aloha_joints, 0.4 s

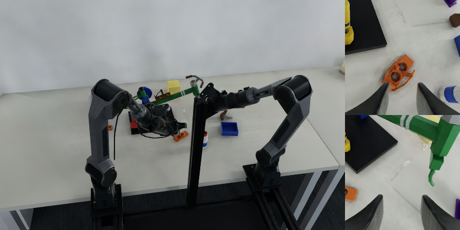R joints 29 80 -30 22 -5 -41, 310 -133 139, 68 32 -66, 62 -73 28, 40. L joints -51 99 -35 -7 -15 -28, 251 7 77, 47 -51 -72, -35 -86 38, 29. Camera -688 184 1000, 74 -13 -66, -16 -99 2
[-0.899, 1.724, -0.603, -0.115, -0.258, -0.493, 0.29, 0.513, 1.398, -0.521, 0.390, -0.086, -0.718, 0.40]

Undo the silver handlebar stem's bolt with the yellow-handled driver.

[-0.929, 1.650, -0.850, 0.333, 0.283, -1.088, 0.30, 0.502, 1.539, -0.542, 0.387, -0.399, -0.568, 0.41]
